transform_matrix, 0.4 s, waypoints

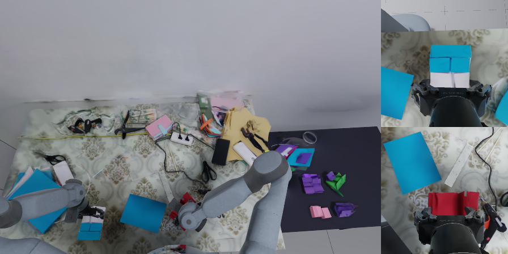R 257 -15 120, 21 13 -97, 76 -64 8, 87. L 242 429 100, -21 2 -98, 5 100 1, 100. Camera 79 -47 1321, 48 -2 -88, -4 -100 0
right matrix: 0.615 0.760 0.212 0.257 0.754 -0.645 0.127 -0.015 0.233 0.081 -0.969 0.120; gripper: 0.087
left matrix: -0.977 0.048 -0.207 0.242 0.046 0.999 0.016 0.429 0.208 0.006 -0.978 0.100; gripper: 0.100

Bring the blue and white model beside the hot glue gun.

right matrix: 0.808 0.537 0.242 0.349 0.539 -0.840 0.061 -0.130 0.236 0.081 -0.968 0.129; gripper: 0.082
left matrix: -0.923 -0.330 -0.200 0.248 -0.323 0.944 -0.065 0.317 0.210 0.004 -0.978 0.125; gripper: 0.095
